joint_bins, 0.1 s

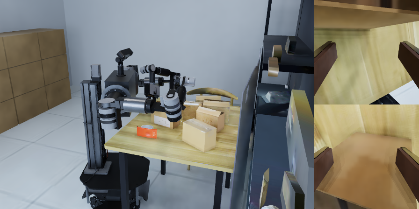R joints 4 71 18 -97 98 87 109, 482 -129 103, 4 37 -93, -48 -81 -34, 56. L joints -6 101 -24 -117 -89 88 -101, 292 -2 107, 2 -44 -90, -49 -79 37, 56. Torso joints 372. Base. Head -19 45. Camera 439 -1918 828, -5 94 -34, 100 6 0

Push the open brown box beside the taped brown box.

128 128 128 128 128 128 128 190 126 127 130 129 127 124 129 189 128 128 128 128 128 128
